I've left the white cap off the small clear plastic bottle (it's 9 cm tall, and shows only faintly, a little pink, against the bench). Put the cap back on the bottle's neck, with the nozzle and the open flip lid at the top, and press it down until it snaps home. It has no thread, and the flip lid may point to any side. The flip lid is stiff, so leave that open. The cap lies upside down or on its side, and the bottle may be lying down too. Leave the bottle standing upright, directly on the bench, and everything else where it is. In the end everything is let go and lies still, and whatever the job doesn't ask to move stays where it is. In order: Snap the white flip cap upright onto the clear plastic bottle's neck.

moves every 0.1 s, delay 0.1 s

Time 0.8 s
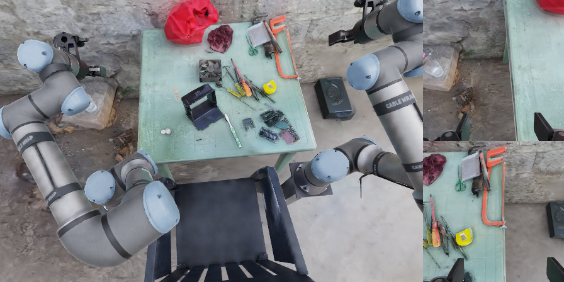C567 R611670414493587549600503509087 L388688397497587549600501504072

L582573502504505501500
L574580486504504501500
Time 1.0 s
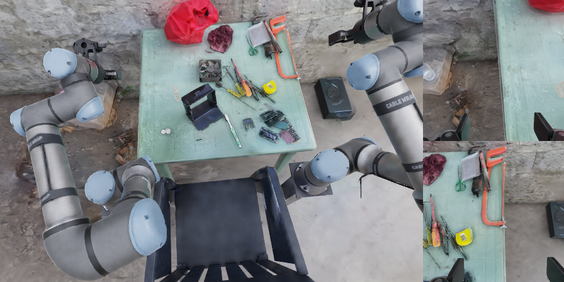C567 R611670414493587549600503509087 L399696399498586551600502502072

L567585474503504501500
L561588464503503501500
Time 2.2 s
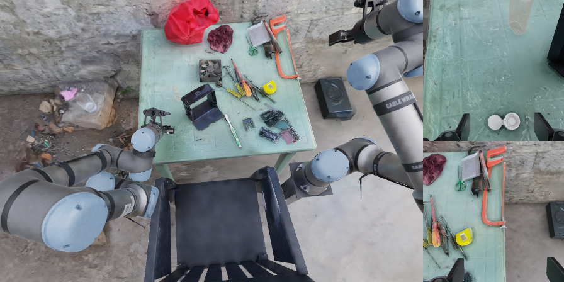C567 R611670414493587549600503509087 L438758375500582557600504493072

L505516496
L503509498
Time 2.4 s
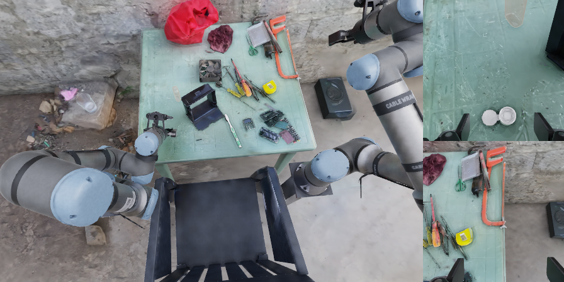C567 R611670414493587549600503509087 L439761374500582557600505493072

L501504499
L501502500
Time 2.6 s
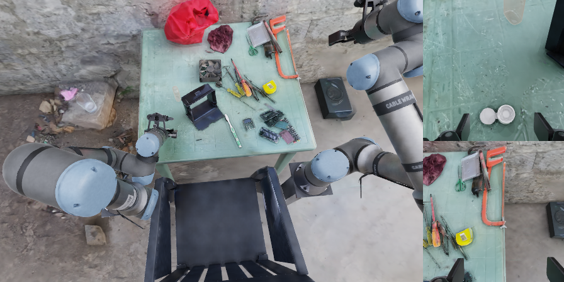C567 R611670414493587549600503509087 L440762374500582558600505493072

hold
hold
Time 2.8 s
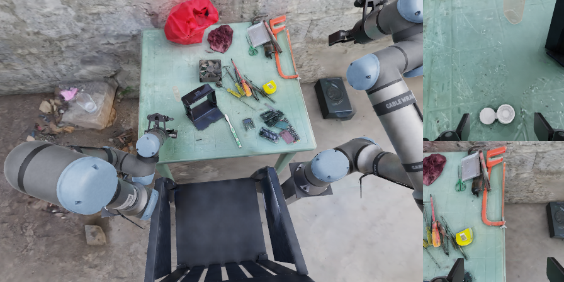C567 R611670414493587549600503509087 L440762374500582558600505493072

hold
hold
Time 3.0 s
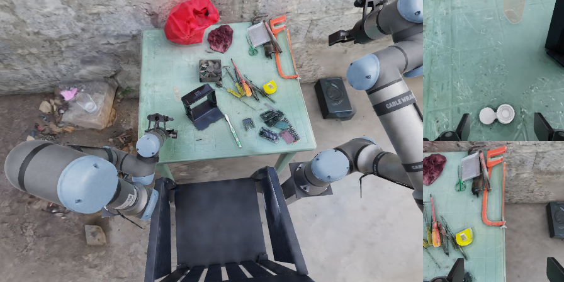C567 R611670414493587549600503509087 L440762374500582558600505493072

hold
hold
L501504501500499499488
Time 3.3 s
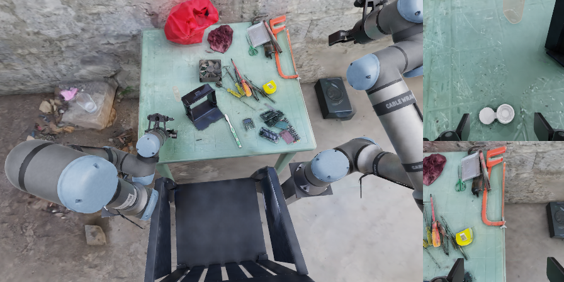C567 R611670414493587549600503509087 L440762374500582558600505493072

L503508502501499498488
L505516505501499497488
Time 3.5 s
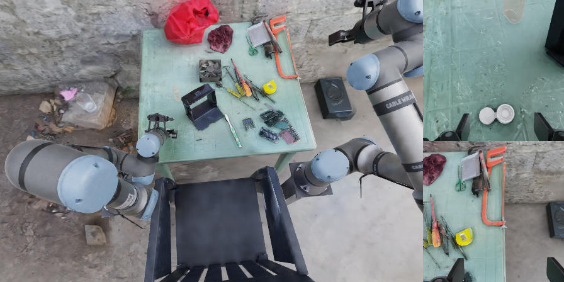C567 R611670414493587549600503509087 L440763374500582558600504493072

L505523507502499497490
L504522507501499498495
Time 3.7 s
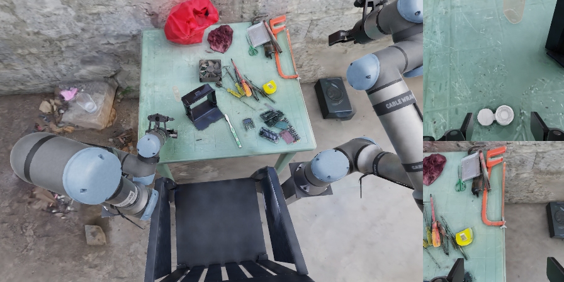C567 R611670414493587549600503509087 L440764375501581558600503494062

L503519506
L501512504
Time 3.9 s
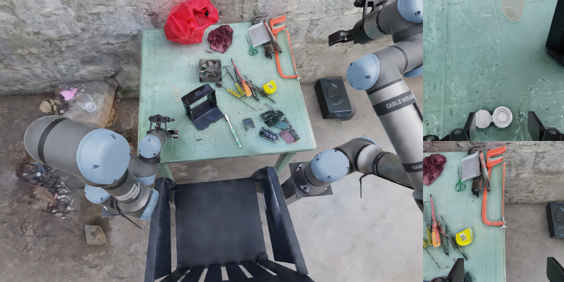C567 R611670414493587549600503509087 L441767376502581559600502494060

L501507502
L501504502
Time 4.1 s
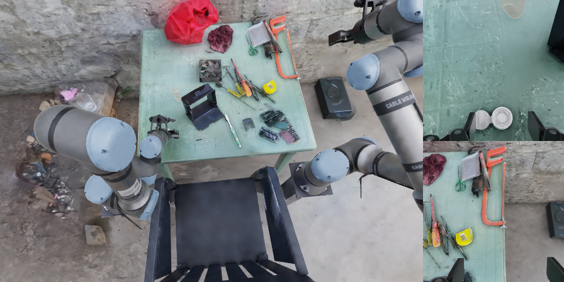C567 R611670414493587549600503509087 L441769376502581559600502494060

L501502501
hold
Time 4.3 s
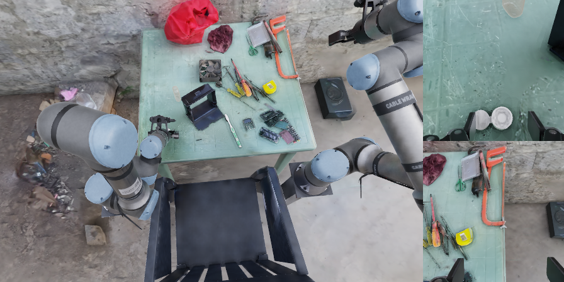C567 R611670414493587549600503509087 L441769376502581558600502494060

hold
hold
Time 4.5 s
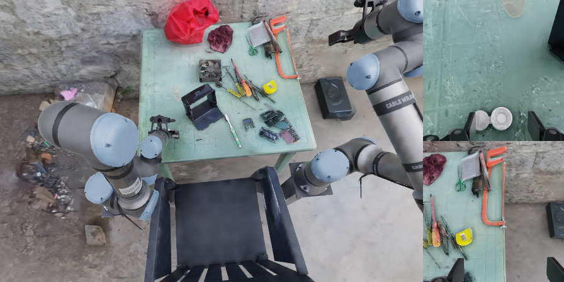C567 R611670414493587549600503509087 L441769377502581559600502494060

hold
hold
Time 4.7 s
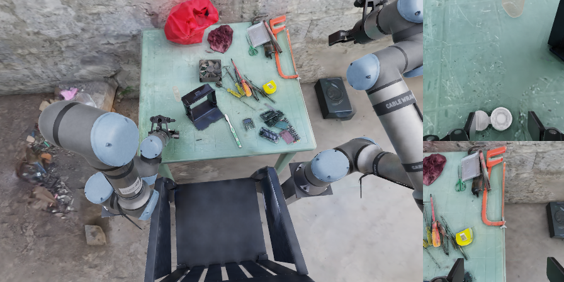C567 R611670414493587549600503509087 L441769377502581559600502494060

hold
L499499500500500500460
L499498500500500500460
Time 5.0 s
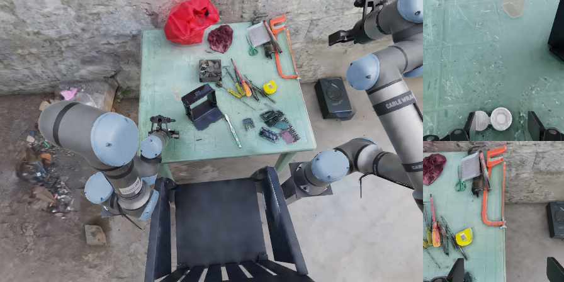C567 R611670414493587549600503509087 L441769377502581559600502494060

L499498500500500500460
hold
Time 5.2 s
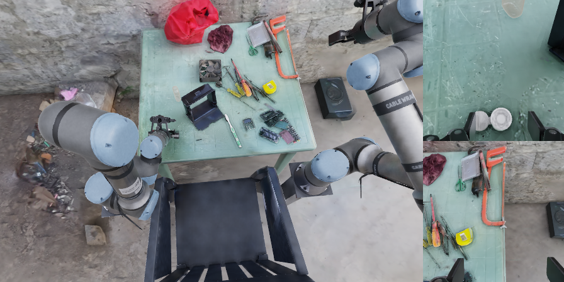C567 R611670414493587549600503509087 L441769377502581559600502494055

L500500500500500500460
L500500500500500500466
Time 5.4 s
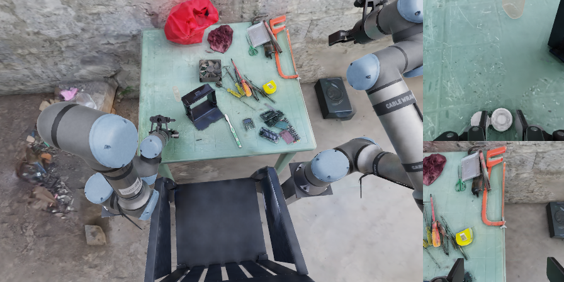C567 R611670414493587549600503509087 L441769377502581559600502494028

L500497499499500499478
L500493499499500499478
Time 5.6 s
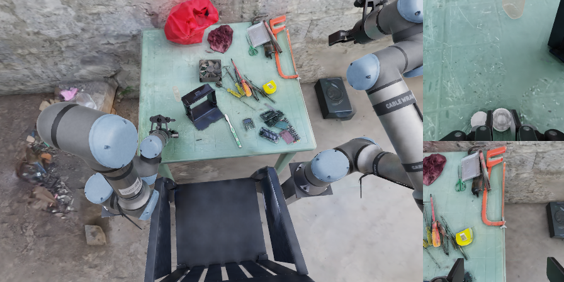C567 R611670414493587549600503509087 L441769377502581559600502494022

L500489498493496495478
L499485497487491491490
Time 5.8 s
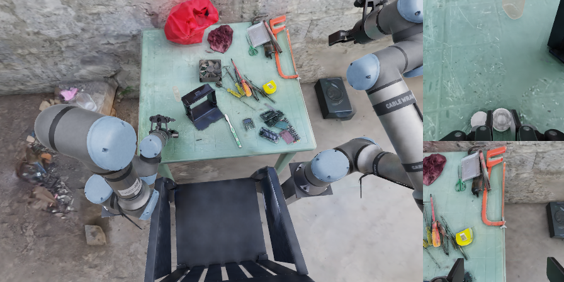C567 R611670414493587549600503509087 L441768376502582558600501495022

L499487496477484484490
L498490494468479479490
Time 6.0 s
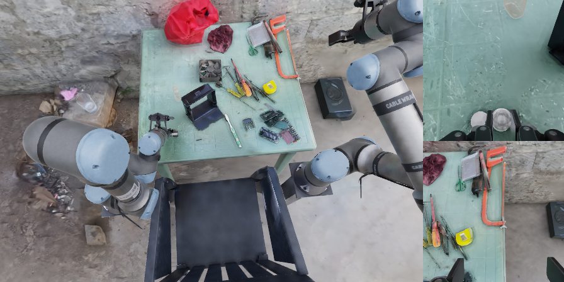C567 R611670414493587549600503509087 L441767376503584554600498497022

L497493492462474475490
L497495490457471472490
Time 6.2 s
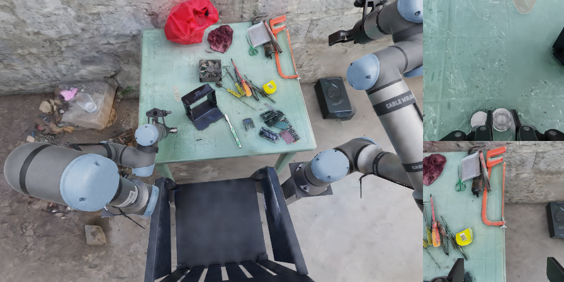C567 R611670414493587549600503509087 L441766376505590544599491506022

L498495489454469469490
L498495488452467468490
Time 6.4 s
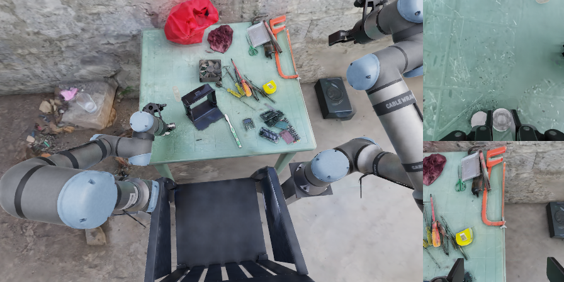C567 R611670414493587549600503509087 L440766375513596524595482524022

L499495489451466467490
L499494490452466468490
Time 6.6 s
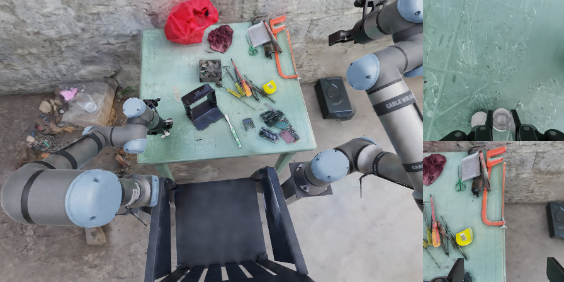C567 R611670414493587549600503509087 L440766373520597510590477536022

L499495491452467468490
L499495493453467468490
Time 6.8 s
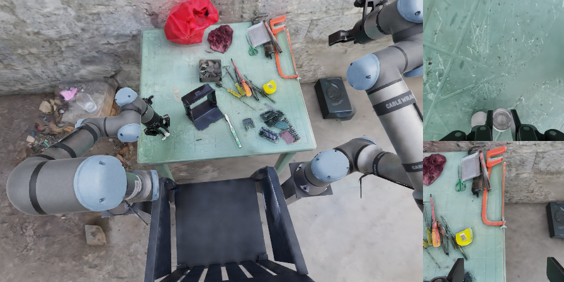C567 R611670414493587549600503509087 L440766372532594494581476553022

L499496494454468469490
L499497495455469470490
